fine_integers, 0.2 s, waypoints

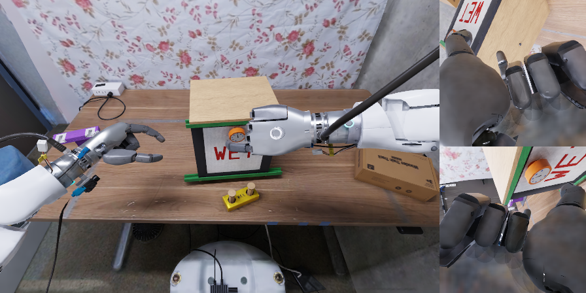R 371 -29 262, 74 27 -62, 5 -94 -34, 60, tips -66 -129 230, -63 -202 232, -20 -142 134, -1 -145 130, 17 -145 120. L 391 188 220, 7 -76 -64, 100 9 1, 47, tips -81 139 217, -81 198 217, -35 150 115, -16 152 116, 7 157 113. Camera 42 28 609, 68 1 -74, 0 -100 -1
37122,-2943,26178,-25507,1330,-11478,6015,-6598,-12913,23000,-6348,-20240,23201,-2048,-14154,13356,-92,-14513,13020,1726,-14550,11953,39085,18847,21953,16152,17576,-7473,4698,-8078,13918,21666,-8053,19799,21721,-3535,14956,11506,-1564,15153,11570,740,15706,11306

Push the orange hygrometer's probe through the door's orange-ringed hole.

37140,-2974,26179,-25373,1309,-11599,6228,-6588,-12938,23001,-6336,-20207,23202,-2048,-14155,13356,-93,-14513,13019,1725,-14550,11953,38898,19264,21949,16137,17666,-7630,4967,-8054,13971,21662,-8025,19727,21719,-3536,14959,11502,-1565,15153,11570,740,15707,11305
